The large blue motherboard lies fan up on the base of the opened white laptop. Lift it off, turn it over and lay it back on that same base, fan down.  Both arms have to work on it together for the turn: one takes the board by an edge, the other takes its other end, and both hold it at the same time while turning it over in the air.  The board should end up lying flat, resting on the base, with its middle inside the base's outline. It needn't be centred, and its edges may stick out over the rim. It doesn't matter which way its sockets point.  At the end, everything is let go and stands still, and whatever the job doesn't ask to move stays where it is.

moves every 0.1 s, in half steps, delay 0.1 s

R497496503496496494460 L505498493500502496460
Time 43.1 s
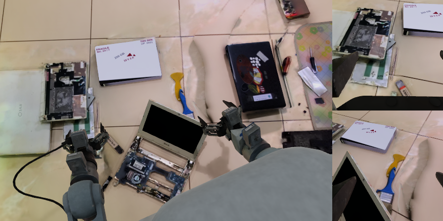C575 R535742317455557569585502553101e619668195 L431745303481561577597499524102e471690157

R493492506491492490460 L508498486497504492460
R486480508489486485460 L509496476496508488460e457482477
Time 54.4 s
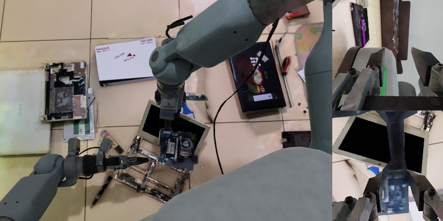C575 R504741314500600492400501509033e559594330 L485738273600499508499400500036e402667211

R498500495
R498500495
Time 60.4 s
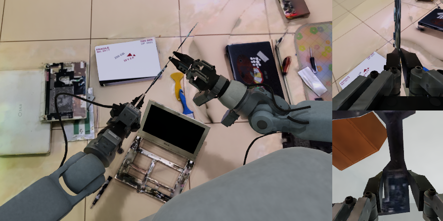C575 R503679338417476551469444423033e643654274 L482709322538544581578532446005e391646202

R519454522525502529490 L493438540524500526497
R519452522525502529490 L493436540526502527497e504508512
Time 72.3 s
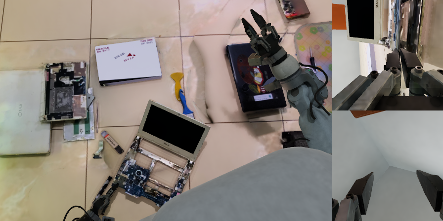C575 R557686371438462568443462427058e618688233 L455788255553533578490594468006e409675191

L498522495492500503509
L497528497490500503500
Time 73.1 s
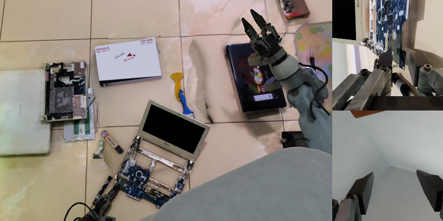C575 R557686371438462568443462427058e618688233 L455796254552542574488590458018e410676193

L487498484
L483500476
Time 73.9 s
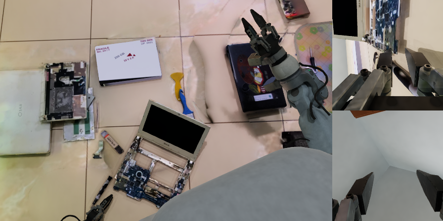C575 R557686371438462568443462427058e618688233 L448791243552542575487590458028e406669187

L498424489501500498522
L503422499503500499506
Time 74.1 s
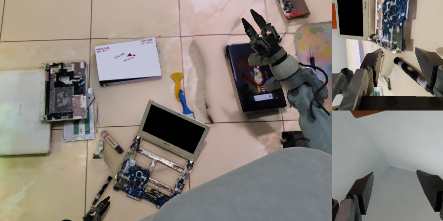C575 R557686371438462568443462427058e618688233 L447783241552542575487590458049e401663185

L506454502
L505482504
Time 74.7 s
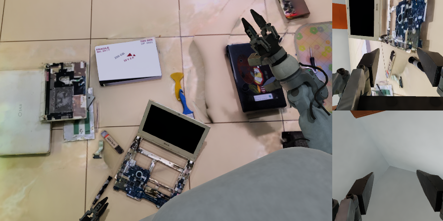C575 R557686371438462568443462427058e618688233 L448777241552541575488590459050e399657183

hold
hold
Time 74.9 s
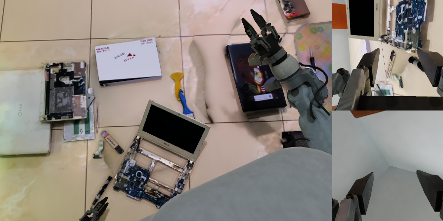C575 R557686371438462568443462427058e618688233 L448777241552542575487590459050e399657183

hold
hold
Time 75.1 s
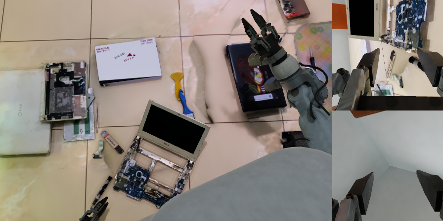C575 R557686371438462568443462427058e618688233 L448777241552542575487590459050e399657183

hold
hold
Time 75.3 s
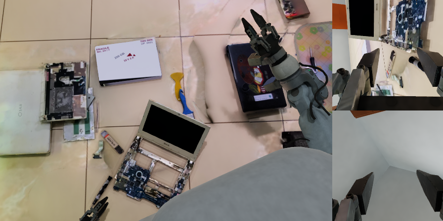C575 R557686371438462568443462427058e618688233 L448777241552542575487590459050e399657183

hold
hold
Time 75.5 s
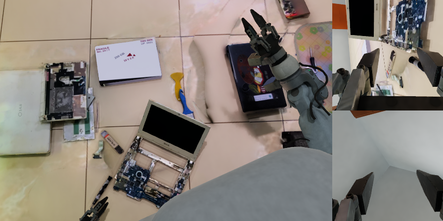C575 R557686371438462568443462427058e618688233 L448777241552542575487590459050e399657183

hold
hold
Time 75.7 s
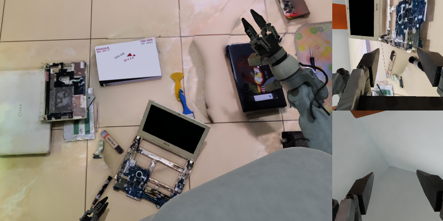C575 R557686371438462568443462427058e618688233 L448777241552542575487590459050e399657183

done
